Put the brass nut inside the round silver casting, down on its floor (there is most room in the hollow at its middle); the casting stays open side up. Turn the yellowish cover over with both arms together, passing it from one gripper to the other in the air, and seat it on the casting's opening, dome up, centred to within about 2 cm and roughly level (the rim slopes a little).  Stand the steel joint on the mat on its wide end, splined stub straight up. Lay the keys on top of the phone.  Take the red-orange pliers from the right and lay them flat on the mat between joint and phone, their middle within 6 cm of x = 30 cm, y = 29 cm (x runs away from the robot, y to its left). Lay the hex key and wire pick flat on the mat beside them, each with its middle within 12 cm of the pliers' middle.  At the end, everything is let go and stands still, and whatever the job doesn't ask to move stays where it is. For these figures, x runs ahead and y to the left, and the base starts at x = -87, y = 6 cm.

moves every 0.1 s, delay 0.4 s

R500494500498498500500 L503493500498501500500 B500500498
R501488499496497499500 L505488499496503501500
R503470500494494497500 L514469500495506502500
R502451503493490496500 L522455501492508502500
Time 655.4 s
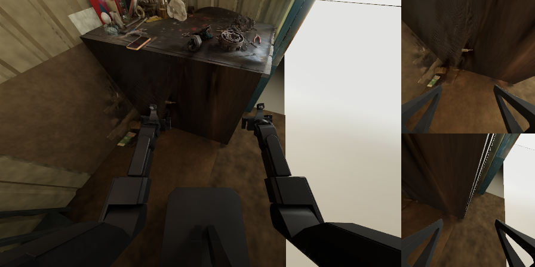C560 R568628352509554584599485499099e575605235 L434630351492555583599513502099e427605234

R502435508494487495500 L525438506493510502500
R501432508493487495500 L524431507493511503500
R500434506491487494500 L524432505492511503500
R499437504491486494500 L525435504491510503500
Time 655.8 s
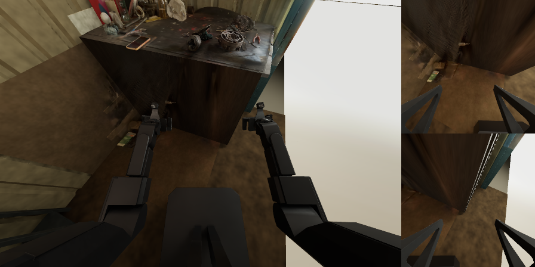C560 R567624350503566575598485510099e579603238 L439625348496567574599512494099e427605237

R500437504491486495500 L525437504491510504500
R501439504490487495500 L528438504491511503500
R500440505490487494500e573419545 L528439503490511502500e377354595
R504443503490487492500e587387542 L507445495485511514500e389326593
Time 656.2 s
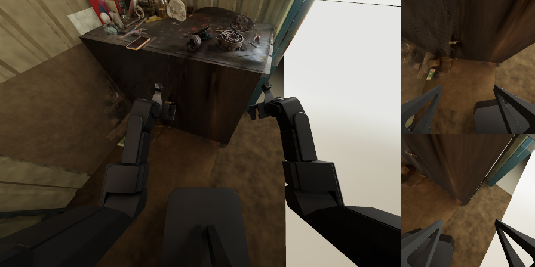C560 R566602351492579561593485532099e591594251 L449603347504580560597512478099e422598253

R516448499488487486500 L506444491480510514500e433324581
R506447501488486490500 L513442489479511512500e471336565
R499451503487486493500 L512437493482510512500e496354547
R507453504487489492500 L508434503487508511500e511378529
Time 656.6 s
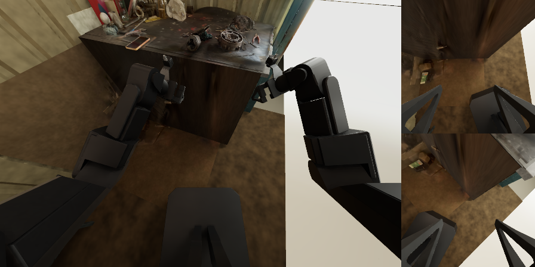C560 R563580351483589543585491552099e607570268 L462581349515585550593505463099e407572277

R514455505488492492500 L507448509492505508500
R512458505489492493500e489412510 L511465507491504504500
R510477505494497495500 L511486503494503502500e515466506
R510493508500502496500 L500491509e507481501
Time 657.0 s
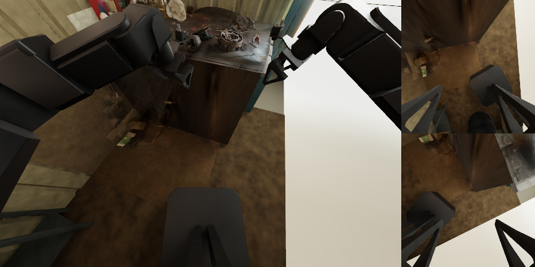C560 R561559350481596521570498572099e621528280 L472557344513597522584501446099e398524297

R502508501 L495499505
R500507500 L497502502
R500503501 L497502502
R500503501 L497502502
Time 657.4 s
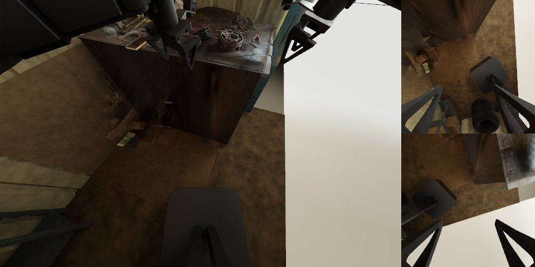C560 R564546351486598512565500576099e619504282 L476548345511598514581500441099e403504300

R500502501 L498502502
L498501502
hold
hold
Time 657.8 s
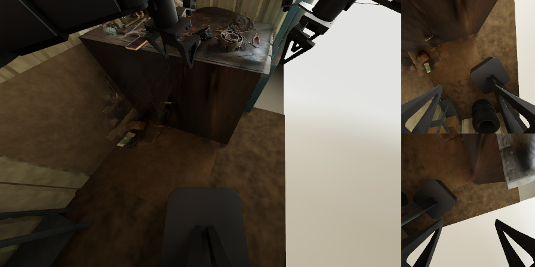C560 R564547351486598512565500576099e619504282 L476548345510598514581500442099e403503300

hold
hold
hold
hold
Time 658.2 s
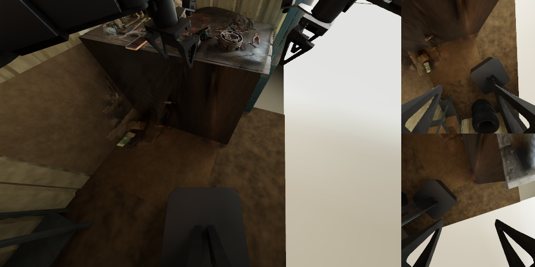C560 R564548351486598511565500576099e619505283 L475549346510598514582500442099e403503301

B504502500
B509504499
B513506498
B517508498
B519509498
B519509498
B519509498
B519509497
B519509497
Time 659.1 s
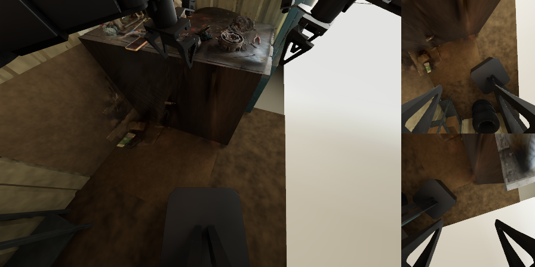C560 R564548352486598511565500576099e619505284 L475549347510598514582500442099e402503301

B519509497
B519509497
B519509498
B519509498
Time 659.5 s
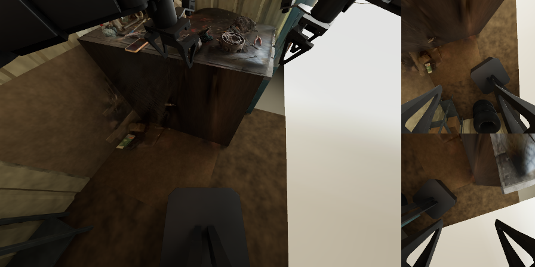C559 R572550354486598511564500576099e628506286 L483550348510598514582500443099e411505302

B519509498
B519509497
B519509497
B519509497
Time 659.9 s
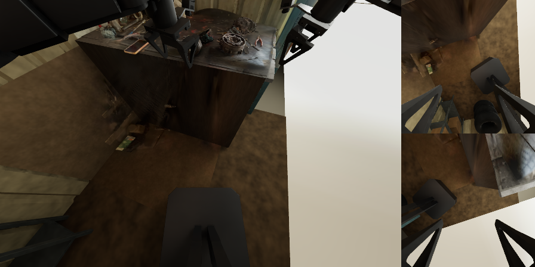C559 R571549352486598511565500576099e625506284 L482550347510598514582500442099e409505302

B519509498
B519509498
B519509498
B519509497
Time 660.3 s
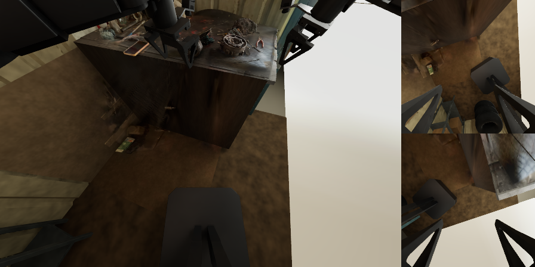C560 R574548353486598512566500575099e629505284 L485549348510598514581500442099e412504303

B519509497
B519509497
B519509498
B519510498
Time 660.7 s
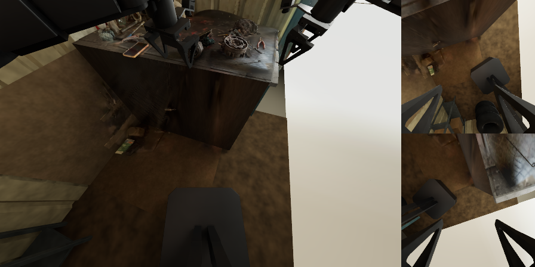C560 R572549350486598511565500576099e627505281 L483549345510598514582500442099e411504300

B519510498
B519510497
B519509497
B519509497
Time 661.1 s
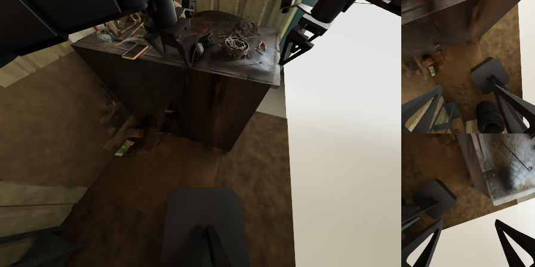C560 R571549352486598512566500575099e625506283 L481550347510598514581500442099e409505303

B519509497
B519509498
B519509498
B519509498
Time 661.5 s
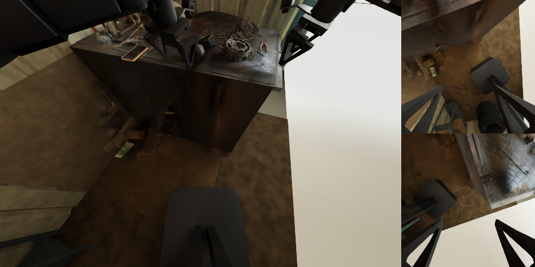C560 R571550353486598512566500575099e625507284 L482551349510598514581500442099e409505304

B519509497
B519509497
B519509497
B519509497
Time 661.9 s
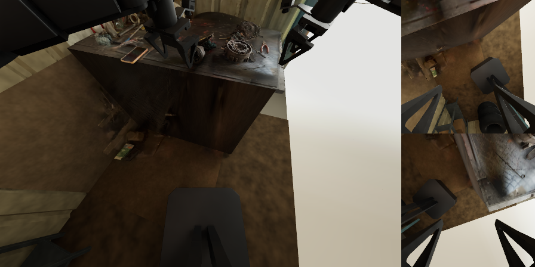C560 R570551354486598511566500576099e624507286 L481551350510598514581500442099e408506305

B519509498
B519509498
B519509498
B519509497
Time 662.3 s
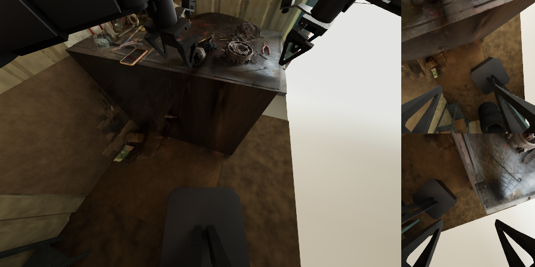C560 R572551352486598512566500575099e627507283 L483552347510598514581500442099e410506302

B519509497
B519509497
B519509497
B519510498
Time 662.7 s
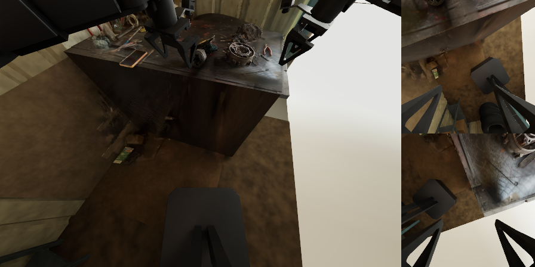C560 R570547351486598512566500575099e624504282 L480548346510598514581500442099e408503302

B519510498
B519510497
B519509497
B519509497
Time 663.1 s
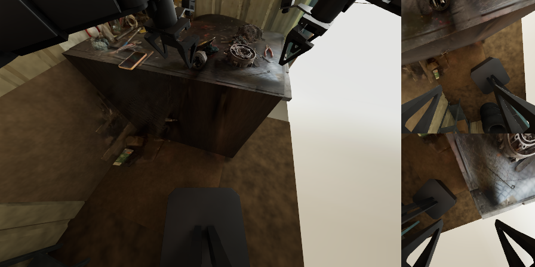C559 R570553352486598511565500576099e624510283 L480554346510598514582500443099e408509301

B519509497
B518509498
B518509498
B518509498
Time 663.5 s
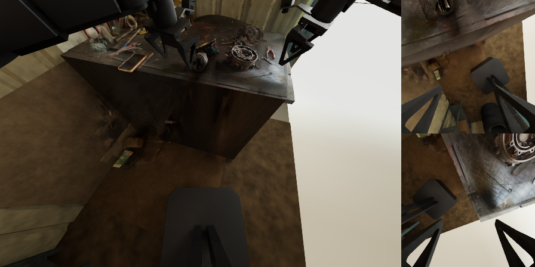C560 R569548351486598511565500576099e624505283 L480549346510598514582500442099e407504300

B519509497
B519509497
B519509497
B519509497
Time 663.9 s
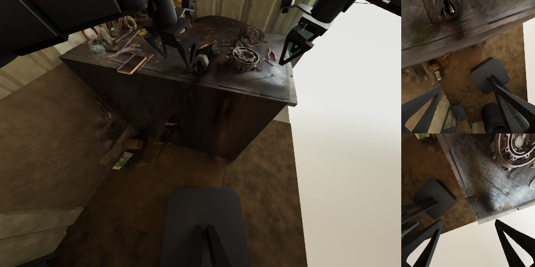C560 R573548356486598511565500576099e628505288 L484549351510598514582500443099e412504305

B519509498
B519509498
B519509498
B519509498
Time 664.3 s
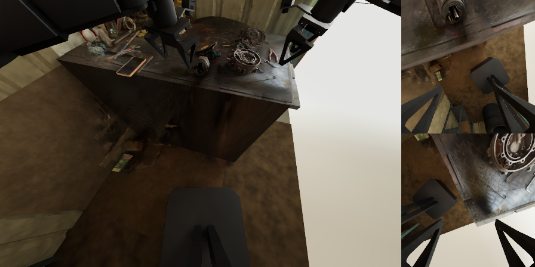C560 R569548352486598511565500576099e624505283 L480549346510598514582500442099e408504301

B519509497
B519510497
B519510497
B519510497
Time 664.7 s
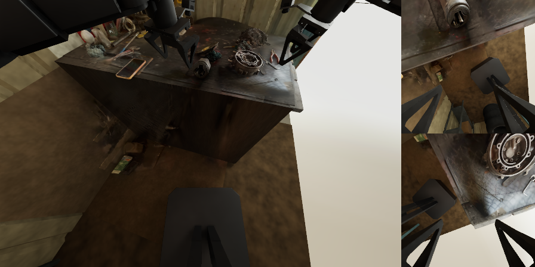C560 R571545349486598511565500576099e626502281 L482546344510598514582500442099e410501299

B519509498
B519509498
B519509498
B519509497
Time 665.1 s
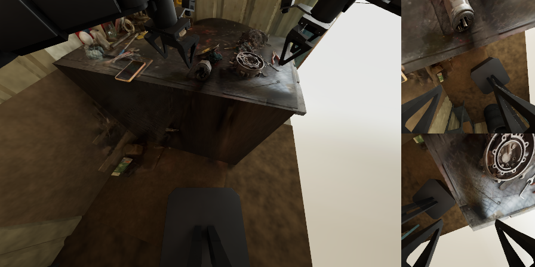C559 R572550353486598512566500575099e626507284 L483551349510598514581500441099e410506304

B519509497
B519509497
B519509498
B519509498
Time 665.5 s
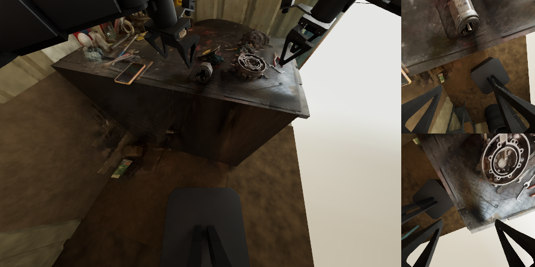C560 R570549350486598511565500576099e624505282 L481549345510598514582500442099e408504300

B519509498
B519509497
B518509497
B518509497
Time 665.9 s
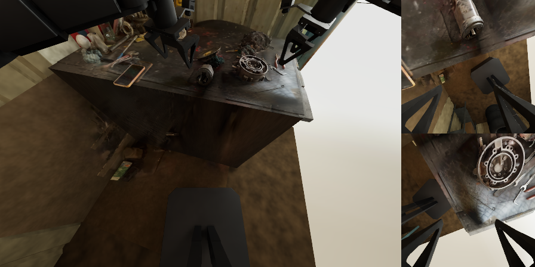C560 R570549350486598512566500575099e623506280 L481550346510598514581500441099e407505302

B518509498
B519509498
B519510498
B519510497
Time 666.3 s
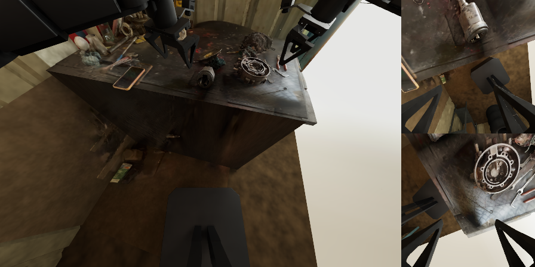C559 R572546355486598511564500576099e627503287 L483547349510598514582500443099e410502303

B519510497
B519509497
B519509498
B519509498
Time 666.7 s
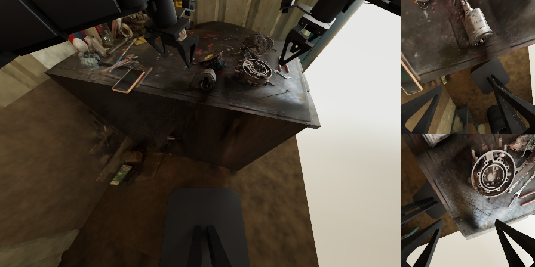C560 R572547358486598511565500576099e627504290 L483548352510598514582500443099e411503306

B519509498
B519509497
B519509497
B519509497
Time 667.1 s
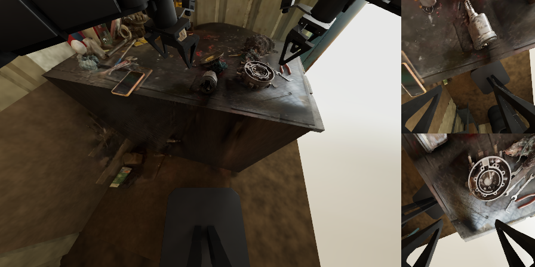C560 R575545350486598512566500575099e629502281 L486546346510598514581500442099e413500301

B519509497
B519509498
B519509498
B519509498
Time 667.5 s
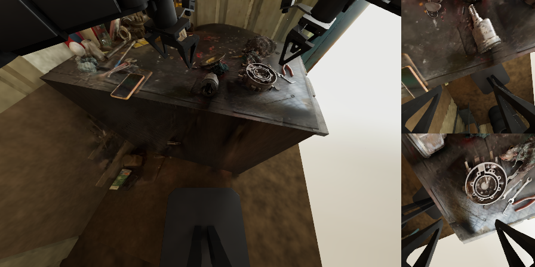C559 R570548353486598512566500575099e624504284 L481549348510598514581500442099e408503303

B518510497
B518510497
B518510497
B519509497
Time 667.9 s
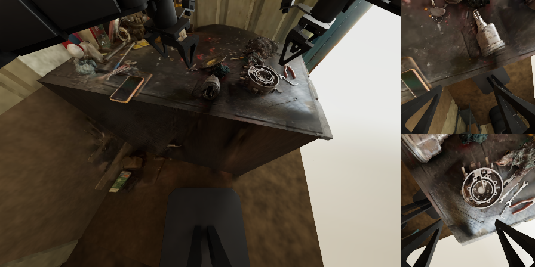C560 R570550351486598511565500576099e624507283 L480551346510598514582500443099e408506300

B519509498
B519509498
B519509498
B519509497
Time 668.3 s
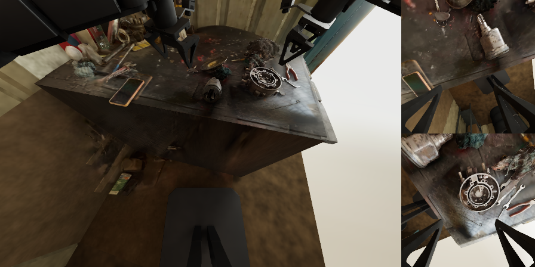C560 R572548352486598511565500576099e626505284 L482549347510598514582500442099e410504302

B519509497
B519509497
B519509497
B519509498
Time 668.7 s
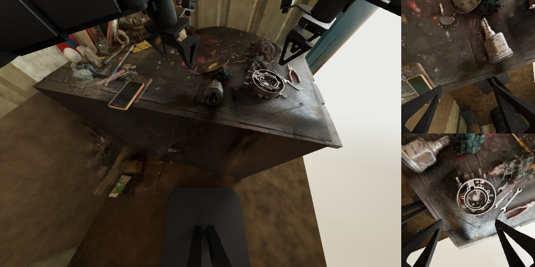C560 R572553347486598511565500576099e627509279 L483554342510598514582500442099e411508297

B519509498
B519509498
B519509498
B519510497
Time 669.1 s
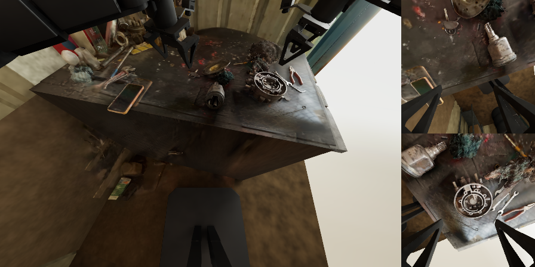C561 R571550351486598511565500576099e626507282 L482551345510598514582500442099e409505300

B518510497
B518510497
B518509497
B519509498
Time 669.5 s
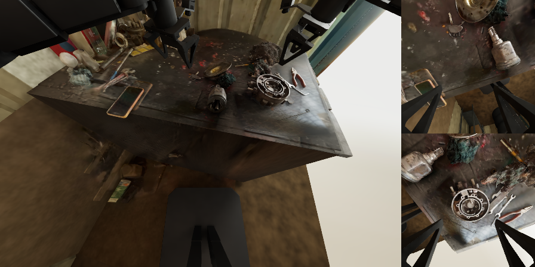C560 R572548350486598512566500575099e626505281 L483549346510598514581500441099e410504302

B519509498
B519509498
B519509497
B519509497
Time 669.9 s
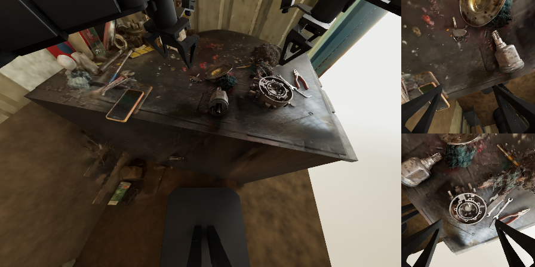C560 R570551351486598512566500575099e624508283 L481552347510598514581500442099e408507302

B519509497
B519509497
B519509498
B519509498
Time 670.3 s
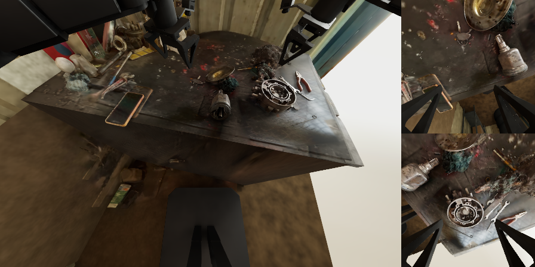C560 R571551352486598511565500576099e625507283 L482551347510598514582500442099e409506301

B519510498
B518510497
B518510497
B518509497
